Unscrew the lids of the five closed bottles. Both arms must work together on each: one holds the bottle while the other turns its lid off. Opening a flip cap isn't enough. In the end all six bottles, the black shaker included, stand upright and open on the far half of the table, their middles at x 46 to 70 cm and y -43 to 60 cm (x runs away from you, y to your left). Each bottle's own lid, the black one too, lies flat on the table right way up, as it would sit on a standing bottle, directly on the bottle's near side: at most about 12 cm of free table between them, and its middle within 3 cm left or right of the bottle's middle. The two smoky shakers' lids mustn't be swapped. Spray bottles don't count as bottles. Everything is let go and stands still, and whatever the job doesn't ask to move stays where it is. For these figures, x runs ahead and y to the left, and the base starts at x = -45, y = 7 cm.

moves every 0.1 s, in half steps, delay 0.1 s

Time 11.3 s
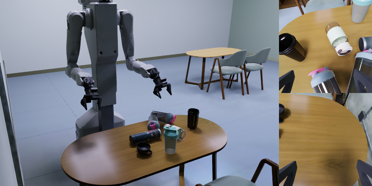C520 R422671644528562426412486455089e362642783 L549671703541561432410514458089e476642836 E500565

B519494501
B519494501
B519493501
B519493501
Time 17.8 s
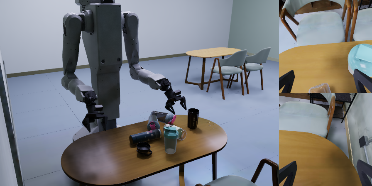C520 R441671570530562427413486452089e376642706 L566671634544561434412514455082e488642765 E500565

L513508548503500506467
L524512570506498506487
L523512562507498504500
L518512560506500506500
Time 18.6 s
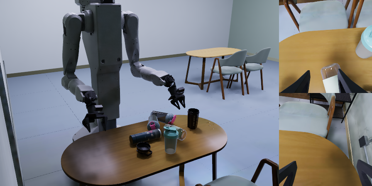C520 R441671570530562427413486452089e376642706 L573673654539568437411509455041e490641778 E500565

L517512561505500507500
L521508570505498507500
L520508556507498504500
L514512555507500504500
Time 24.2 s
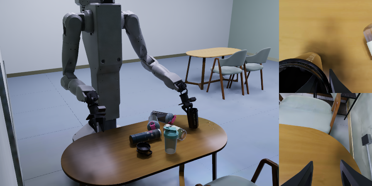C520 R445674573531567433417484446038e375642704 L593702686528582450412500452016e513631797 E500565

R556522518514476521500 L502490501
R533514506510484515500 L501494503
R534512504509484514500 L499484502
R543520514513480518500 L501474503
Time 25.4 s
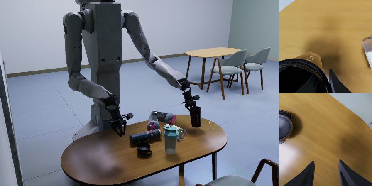C520 R475688588531590470455486412036e393638691 L598696680527582450412500452016e521627793 E500565

R533514506510482512500e532486470 L547496446e547488446
R546514516511480508500 L550504450e550486445
R562512524515474506500 L549498456
R556516519516472508500e542476455 L545498463
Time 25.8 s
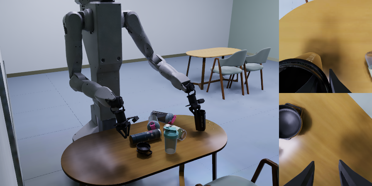C520 R482692591528594482468491406036e397636684 L605698670526583450412499453016e528626783 E500565

R534508500510482507500e544482473 L527500476
R541508504509482505500 L510506490
R561514526516472504500 L503510495
R555516525515474506500 L500514500
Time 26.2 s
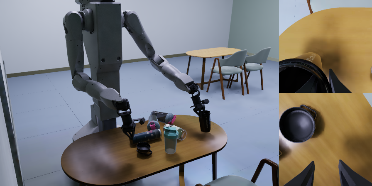C520 R490697594525597495485499401036e404633677 L611698665527582450412500452016e532626777 E500565

R542504506510482503500 L499514502
R524496497504492500500e532484490 L498504499e509490505
R514492496e524490502 L500496496e512488507
R504498502 L501494498497500501526
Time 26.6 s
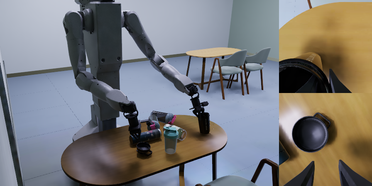C520 R497698596523597504495505400036e411630672 L610702666527582450412500452016e532626776 E500565

R504500509 L505494503498500499526
R501500507 L504496502500500500522
R500500504 L501498503500500500505
R500498504
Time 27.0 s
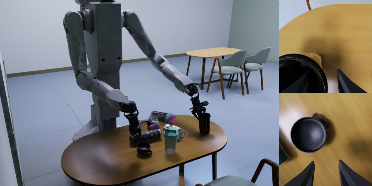C520 R497698596523597503495505400036e412629672 L610701666527582449412500452040e533625777 E500565

R501498503
hold
R502496501
R500496500 L502496501
R500496500 L501490503
L498484504
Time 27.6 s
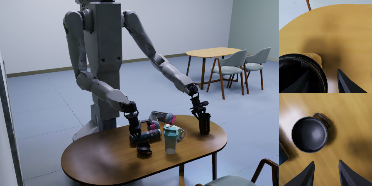C520 R497699596523597504495505400036e412630672 L610701666527582449412500452040e533625777 E500565

L496472507
L494468511
L496476512
L495480509
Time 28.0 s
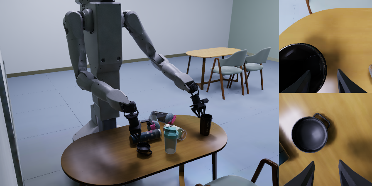C520 R497699596523597504495505400036e412630673 L610696666527581448412499453040e533624779 E500565

R500496500e512496507 L494480506
Re511496508 L494480506e513484518
R503496504 L498482508e516482517
R502496501 L503480511
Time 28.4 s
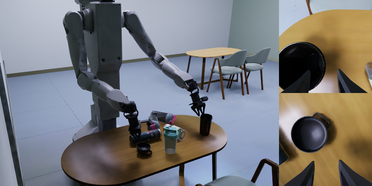C520 R497699597523597504496505400036e413630673 L609693667527581448412498452040e534623782 E500565

R497496496 L502482508
R497496496 L495484504
R499494497 L495490504
R500496500 L496496503e508490506
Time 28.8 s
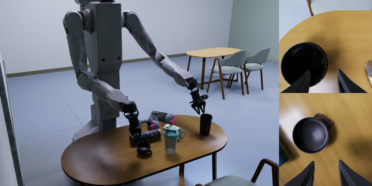C520 R498699597524597504496505400036e413630674 L609690668527581449412499453040e535622784 E500565

Le507490504
L503496504
L502496501
L501494498
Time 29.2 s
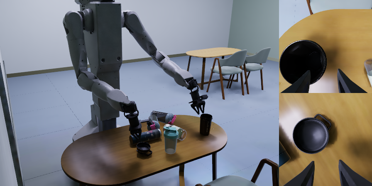C520 R498699597524597504496506400036e413630674 L608690668527582449412499452040e536621785 E500565

L501496498
L500496500
L498496499
R500496500
R500496500
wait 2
R503504499
R505514498503498499500
R514534499 L500496500500500500529
R521548495502500496500 L500496500500500500529
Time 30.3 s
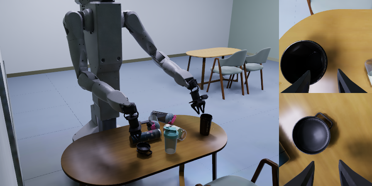C520 R498702598523597506497507400036e415629674 L609690668527582449412499452047e536621785 E500564

R528554494 L500496500500500500517e515486506
R530558498505500496500 Le517482507
R523532499 L504494502
R520522497 L506492501
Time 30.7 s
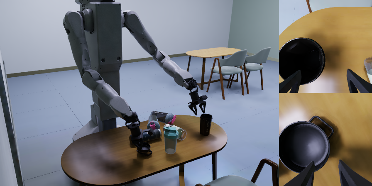C520 R501716598525597508497509400036e422625671 L608691669527582450412499452069e537620786 E500564

R521528495e524472472
R519530494e524470468 L492498498499498502500
R511524497 L488496498495498504500e510486510
R506512489 L473494495488498510500e501490519
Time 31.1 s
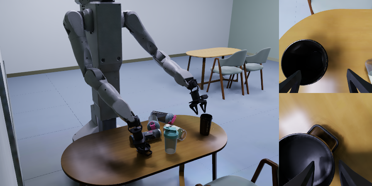C520 R505722599527596509497510401036e427621667 L608690668527581449413498451069e538620786 E500564

R504508493 L466490495484498512500
R500504500 L454490496480494516500
R499504502 L433494489474494523500
R496504503500500500464 L421498487472496526500
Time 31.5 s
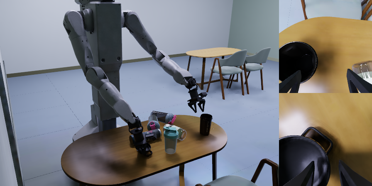C520 R506723596527596508497509400036e430618665 L603686666523576439415485450069e535620790 E500564

R496504503500500500464e489498494 L423500491475498525500
R496502503500502500479 L430496492477498526500e464510521
R492502498 L435490490477496526500
R489502494 L435488490478498529500
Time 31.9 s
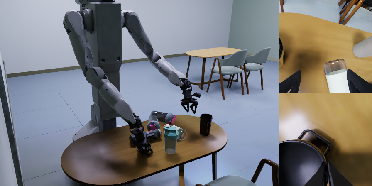C520 R507723598528596508497510401005e429619664 L589685663510567426421461454069e527624793 E500564

R494500499 L437490491478498529500
R495500497 L431492488480500530500
R495500497 L431492488480500530500
R495494497 L431490488480502530500
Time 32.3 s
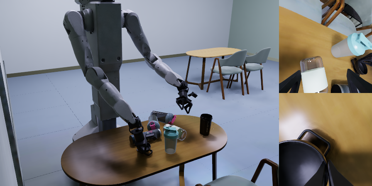C520 R507723598528596508497510401005e429619664 L577683661499555416431439461069e520627795 E500564

R495490497e479504493 L435490490481502531500
R497476501e468512496 L437490491483502532500
R498462499 L435490490483504532500
R500450500501500494496 L433490489485506533500
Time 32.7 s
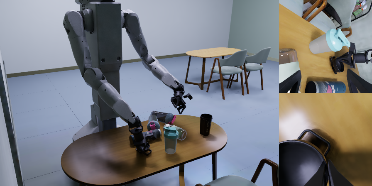C520 R505722598526596508496509401005e425621664 L565680658487541410445421472069e513629795 E500564

R506440506501500489496 L435490490487506534500
R500440516506502480496 L435490490488508532500
R493444526510504473496 L433492489488508532500e496498500
R484446530513506466496 L435492490488510532500e504496500
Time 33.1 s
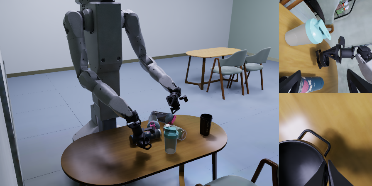C520 R505711598534594508496511401005e415626668 L552677656476526407463408484069e509631794 E500564

R481446535514506465496 L438490492487512532500
R482446538517506464496 L447488492490512531500
R486442538520504463496 L443486488490512531500
R489438537523500462496 L436484484490514531500e525492491
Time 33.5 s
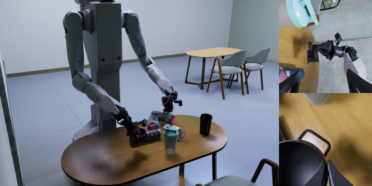C520 R500702603556582515494523403005e403633676 L540676656464512408484402494069e508631794 E500564

R489436537522500464496 L433486485491514534500e536488492
R488436535523498465496 L448488491494516528500
R488438535525496466496e470506518 L464484490495516527500
R488436532526496468496e474502511 L448482486494518528500e531492476
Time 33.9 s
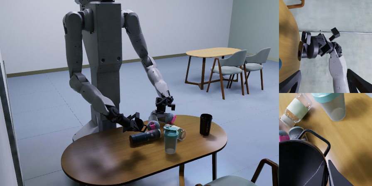C520 R497691610574562527501539408005e397636683 L526674653453496412506400501069e511631791 E500564

R484436530525494470496 L437484487493520530500e537490477
R485434528526492469496 L442488489495522527500
R488438530527490471496 L464486487497518523500
R494456520517494482496 L479484489496510516500e535488478
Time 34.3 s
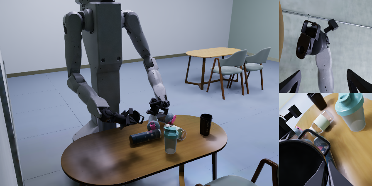C520 R493680616583540540514555418005e393637684 L513672651443482420527404503069e516631786 E500564

R497462514512494486496 L472488489497510514500e542484481
R495458518515492485496 L471494496501514512500
R494456515516492483496 L489490494499510511500
R494466511512494486496e482494488 L486486492499508511500e534486479
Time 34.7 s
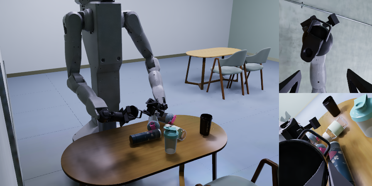C520 R492674620584527547523561425005e392637685 L507670649439474425537407502069e520630782 E500564

R497470510510496490496e476494485 L480494496500508509500e542482481
R493476505508496493496 L490496497500508504500
R494472499506496492496 L508490493498504504500
R499470506507494490496 L497490494499506506500e534482482
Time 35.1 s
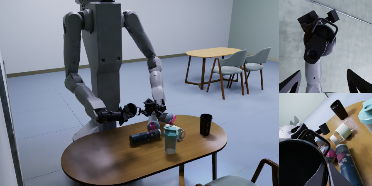C520 R490671622584519551528565430005e388637683 L503669648437469429543410501069e525629779 E500564

R502472505506496492496e483492484 L488494498502506505500e539478482
R503472504504496493496e479492480 L496498498502504501500
R496478498503496495496 L515490492
R499478493 L504494497e524484488
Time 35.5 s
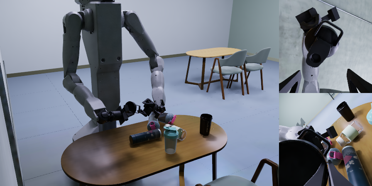C520 R489669624583514554532568433005e386637682 L500669648435467431546411499069e529627776 E500564

R505478496 L500498500e523484492
R507480499 L506498501
R507480499 L514492496
R507482499 L505494498
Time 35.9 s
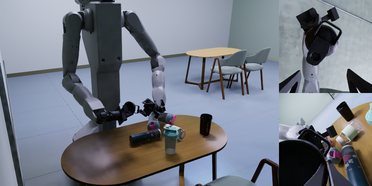C520 R488669623583514554532568434005e385636681 L500669648435467431546411499069e532626775 E500564

R504488500
R502492501
R500496500
hold
